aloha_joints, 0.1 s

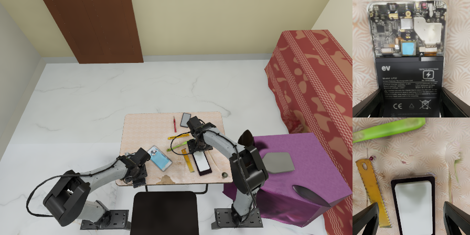R joints 28 106 75 -53 2 17, 321 -145 71, 11 2 -99, 20 -98 0, 73. L joints -38 87 40 -37 -8 -53, 206 179 20, 17 4 -99, 28 -96 0, 62. Camera -81 -35 983, 55 1 -83, -1 -100 -1
[-0.659, 1.510, 0.701, -0.652, -0.135, -0.933, 0.63, 0.492, 1.851, 1.313, -0.925, 0.034, 0.289, 0.75]

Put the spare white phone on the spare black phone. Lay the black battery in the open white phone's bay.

[-0.659, 1.510, 0.701, -0.652, -0.135, -0.933, 0.52, 0.488, 2.009, 1.499, -0.870, 0.125, 0.422, 0.75]
